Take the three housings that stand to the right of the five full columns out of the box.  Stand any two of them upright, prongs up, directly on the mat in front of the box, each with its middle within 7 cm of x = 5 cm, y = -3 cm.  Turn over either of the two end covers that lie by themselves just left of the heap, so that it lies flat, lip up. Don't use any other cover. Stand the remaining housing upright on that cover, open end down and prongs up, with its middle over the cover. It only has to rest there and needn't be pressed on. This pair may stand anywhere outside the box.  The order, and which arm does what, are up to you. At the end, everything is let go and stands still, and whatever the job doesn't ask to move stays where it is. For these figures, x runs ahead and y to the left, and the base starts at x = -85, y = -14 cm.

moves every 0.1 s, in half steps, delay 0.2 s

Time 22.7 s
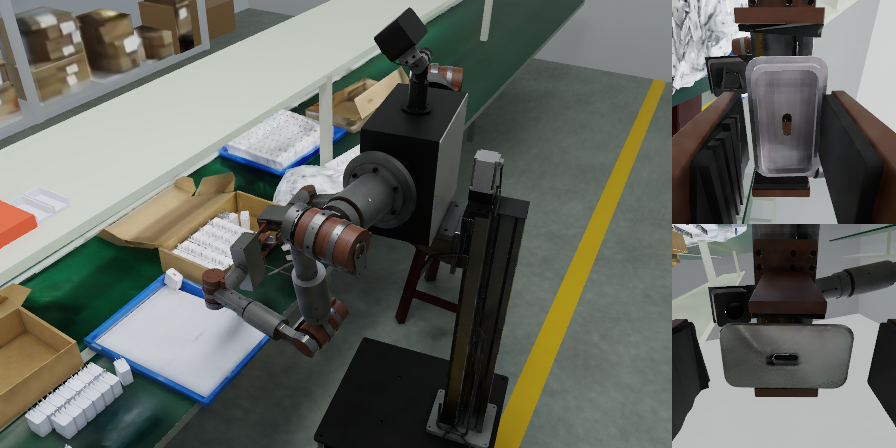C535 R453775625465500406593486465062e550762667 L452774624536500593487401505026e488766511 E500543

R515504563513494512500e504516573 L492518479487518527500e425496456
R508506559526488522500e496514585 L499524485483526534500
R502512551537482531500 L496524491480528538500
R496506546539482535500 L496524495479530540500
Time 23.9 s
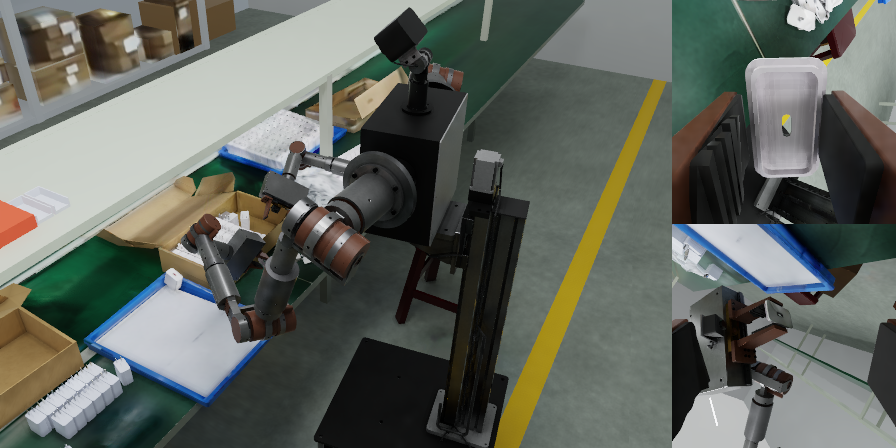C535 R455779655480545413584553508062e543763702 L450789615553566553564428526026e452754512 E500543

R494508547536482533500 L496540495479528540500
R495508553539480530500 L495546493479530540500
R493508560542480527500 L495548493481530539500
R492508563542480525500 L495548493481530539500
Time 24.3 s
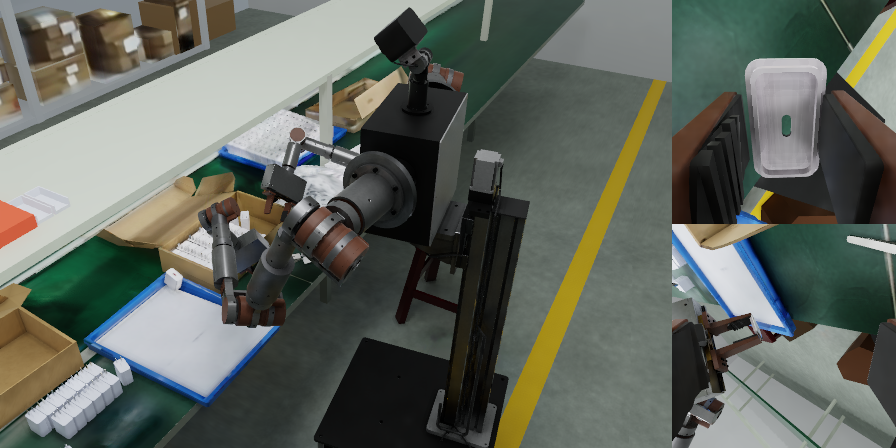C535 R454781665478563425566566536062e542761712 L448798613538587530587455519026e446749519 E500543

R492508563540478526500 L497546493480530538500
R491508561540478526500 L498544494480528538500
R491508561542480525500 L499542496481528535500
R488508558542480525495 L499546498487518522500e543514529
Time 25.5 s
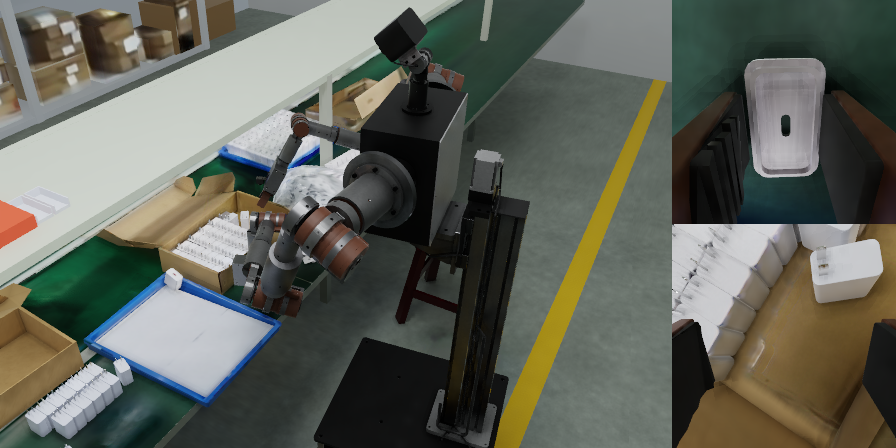C535 R436791702450585485496516599058e543752734 L446823611499600500600501491026e455748534 E500543

R471514509514490510500
R485506506506494504500
hold
hold
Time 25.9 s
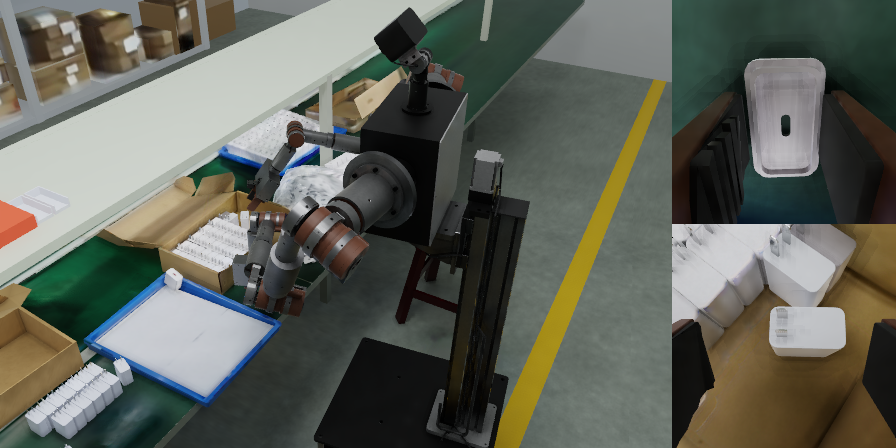C535 R427795705443582492486500599058e542752732 L446823611499600500600501491026e457749534 E500543

hold
R492510497500502500495 L500500500500500500516
R483522494500504500495 L500500500500500500516
R479526491500504500490 L502500499500500500505
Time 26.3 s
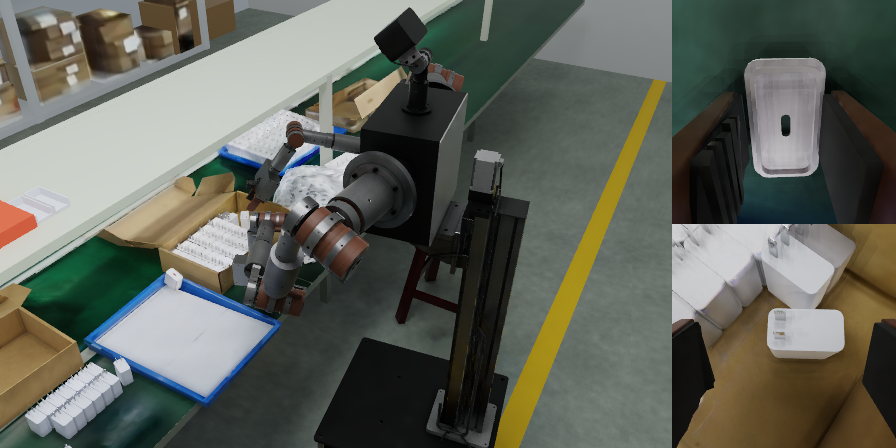C535 R427796705443582493486499599057e541752732 L446823611499600500600501491031e457749534 E500543

R482526492500502500490
R485522495498500501490
R487518499500500500490
R489516500500500500490 L500482500
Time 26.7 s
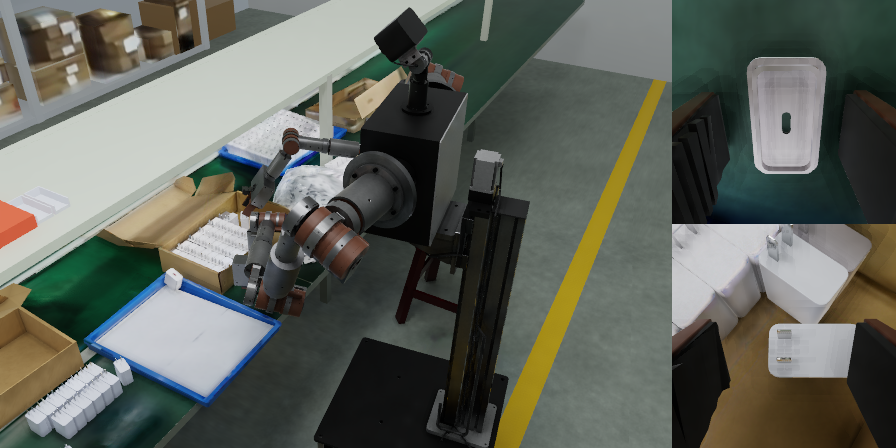C535 R423801704442581494488499599044e539753728 L446823611499600500600501492042e457749534 E500543

R489514498500500500490 L500464500
R495510498500500500490 L494442496
R497500499500500500493 L489424489e492500490
R500500500499500498490 L463436458511500500508e482516447
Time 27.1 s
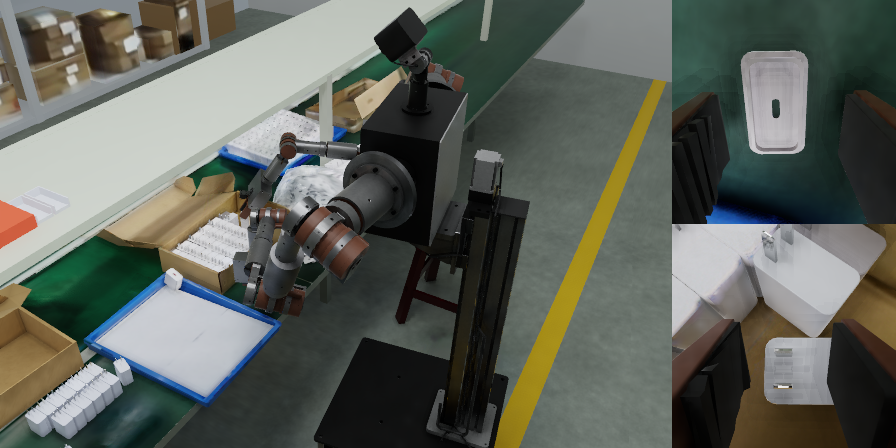C535 R420804704442581494488499599029e538753726 L447818610500600500600500491042e456749533 E500543

R500500500500500500490 L441454430516500498508
R500500500500500500490 L432464411515500499509
R500500500500500500491 L429464409517500500508
R500498500500500500494 L428464406517498500509
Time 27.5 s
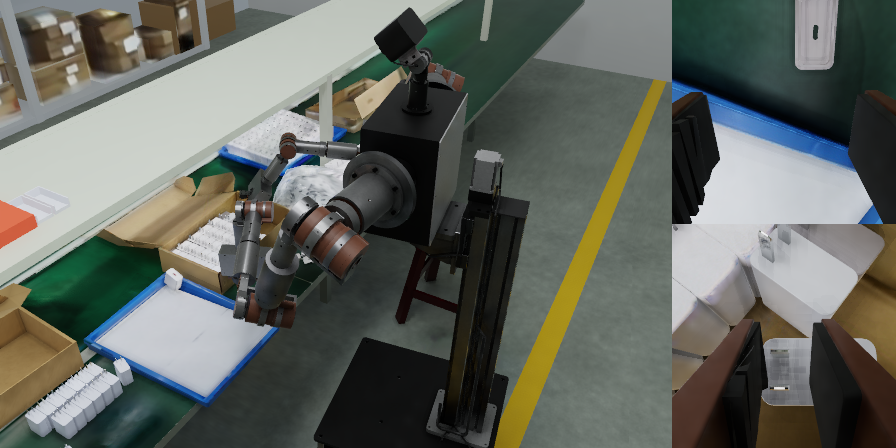C535 R420804704442582494489499599015e538753726 L438805600501600508600500490052e451751521 E500543

R500500500500500500495 L426464406515498499507
R498500501500500500495 L433470414513498499508
R500500500500500500495 L439472425513498499506e495498420
R500500500500500500505 L458480445508500499500e501498446
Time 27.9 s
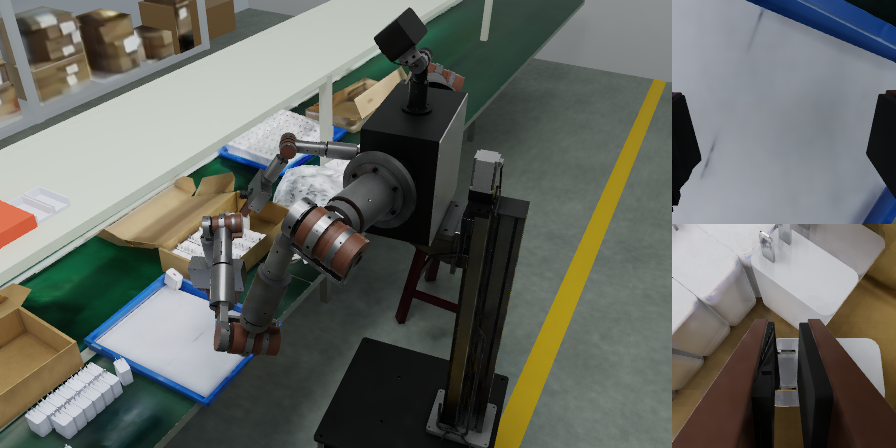C535 R420804704442582494488499599008e538753726 L423797581502598520600500491066e444752498 E500543

L471488464506498500500
L485494482
L497498497
hold
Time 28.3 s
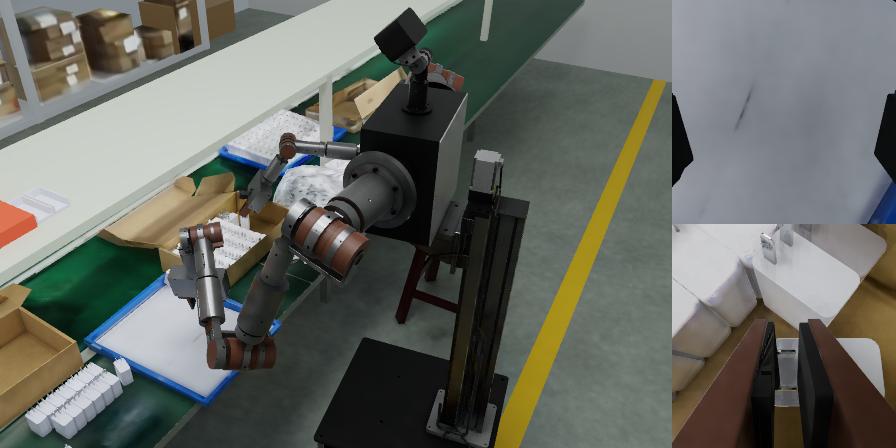C535 R420804704442582494488499599008e537753726 L415793570502597526600500491070e444752487 E500543

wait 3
R506482498
R510466498
R514446497
R518430495500502500500
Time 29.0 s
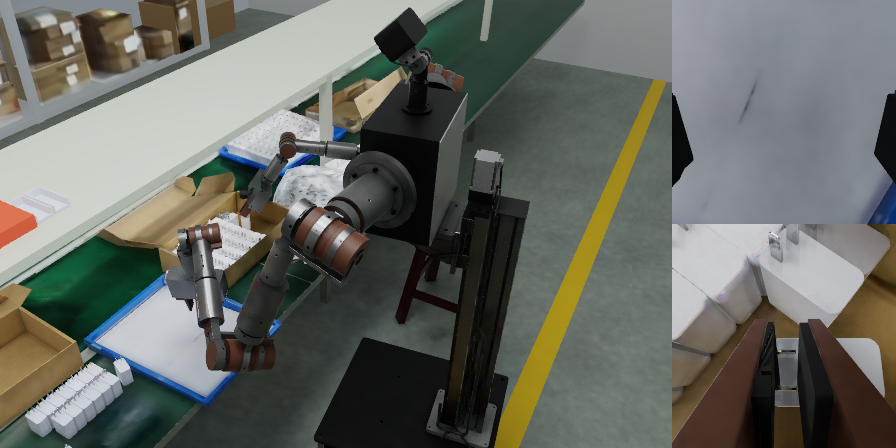C535 R421803703443582493488500599008e537753726 L414793569502597526600500492070e444751486 E500543

R519410488501506502500
R521394483501508502500
R527420447501508502500
R532452415501510502500
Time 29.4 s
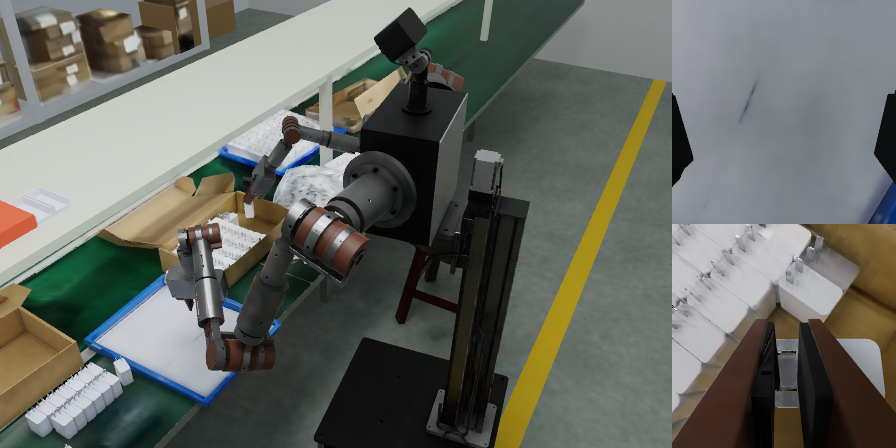C535 R426786701443582495491500600008e536752728 L414793569502597526600500492070e444751486 E500543

R537478394498508501500
R534496387498508501500
R535502384500508500500
R536502381498506501500
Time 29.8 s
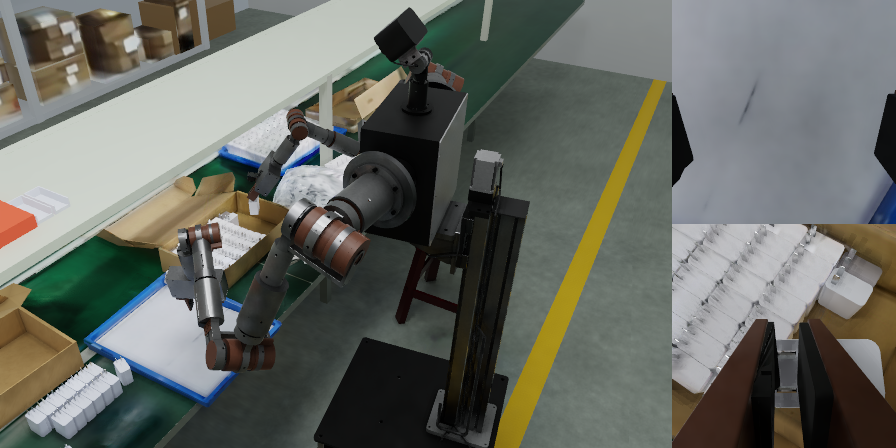C535 R433777684442582500499499600008e533754719 L414793569502597526600500491070e443751486 E500543

R535502384498506501500
R537504383500506500500
R536520388500506500500
R535538390498506501500
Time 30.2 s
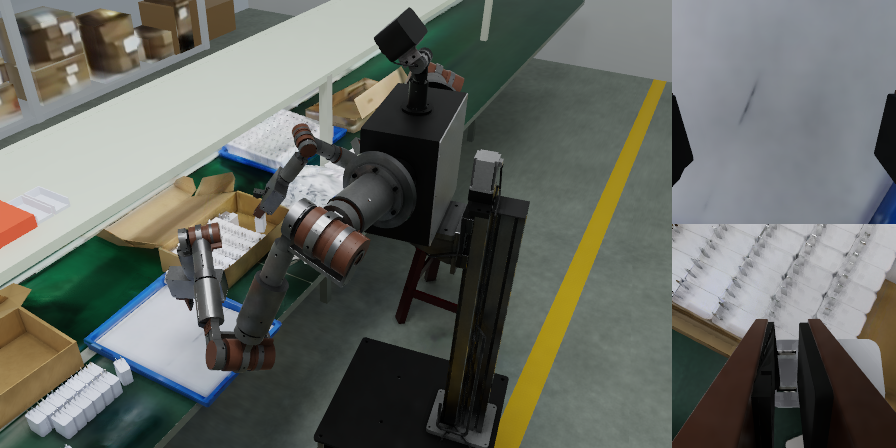C535 R441777660442581504506499600008e534758700 L414793569502597526600500491070e443751486 E500543

R534562404
R531576413
R527574430
R523570442
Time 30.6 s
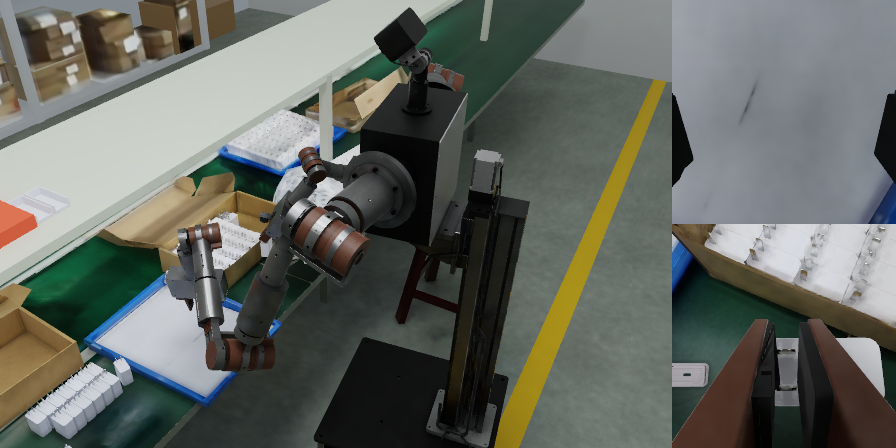C535 R447787638442581506510500600008e539760684 L414793569502597526600500492070e443751486 E500543

R517550459
R512534474e497498497
R506516487e491496505
hold
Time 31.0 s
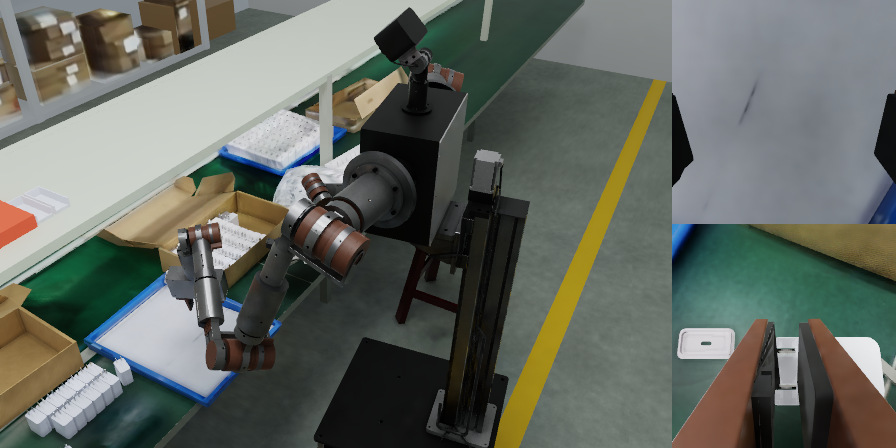C535 R452801627442582506510500600008e544761678 L414793569502597526600500491070e443751486 E500543

hold
hold
R492502484
R485502465
R477504445
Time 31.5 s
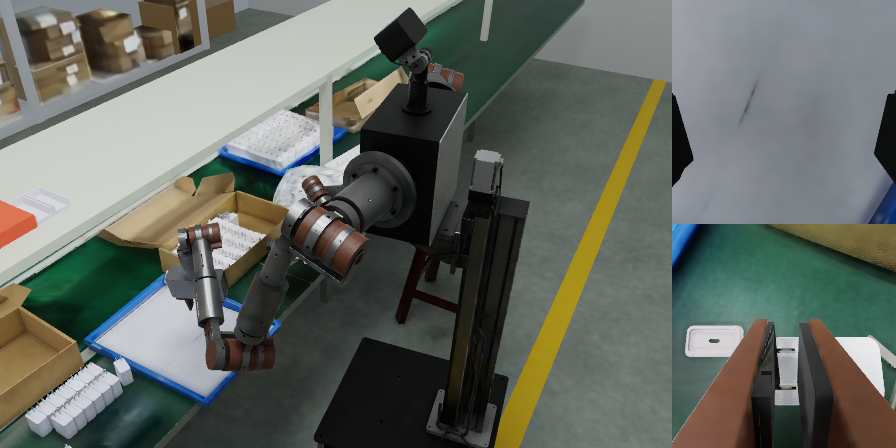C535 R452802625442581505510500600008e543761677 L414793569502597526600500491070e443751486 E500543

R470504432
R476504436e456468459
R480506448e457470471
R482508470
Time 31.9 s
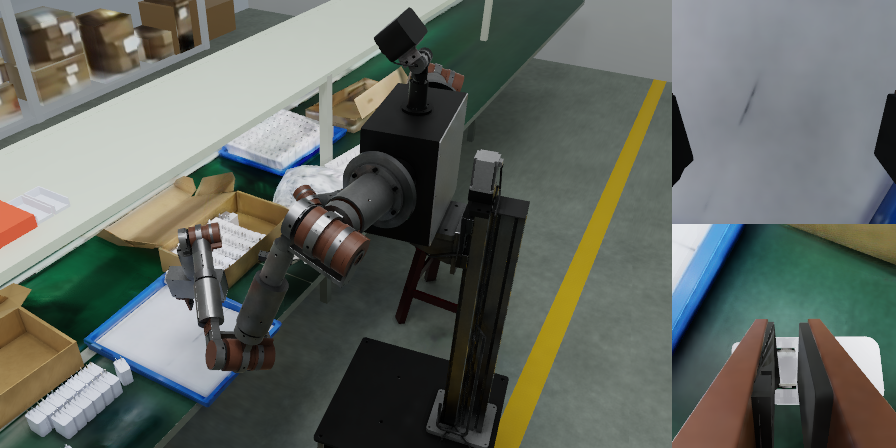C535 R447803614442582505510500600008e538757669 L414793570502597526600500491070e443751486 E500543

R494516490
R499518498
R502518499e483494513
R502510499e483494513
